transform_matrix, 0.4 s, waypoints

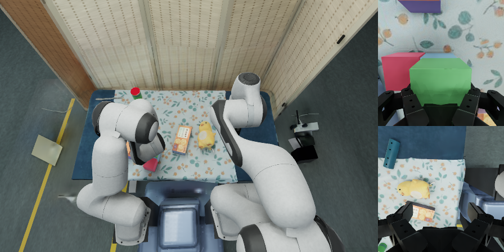R 329 -256 505, -1 -3 -100, -100 -1 1, 85. L 370 170 113, 0 0 -100, 95 -30 0, 61. Camera -92 -26 1340, 45 -3 -89, -4 -100 1
right matrix: 0.006 -1.000 -0.013 0.329 -0.999 -0.005 -0.032 -0.256 0.032 0.013 -0.999 0.505; gripper: 0.085
left matrix: 0.300 0.954 0.004 0.370 0.954 -0.300 0.003 0.170 0.004 0.003 -1.000 0.113; gripper: 0.061

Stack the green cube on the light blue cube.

left matrix: 0.307 0.952 0.004 0.369 0.952 -0.307 0.004 0.170 0.005 0.003 -1.000 0.110; gripper: 0.085
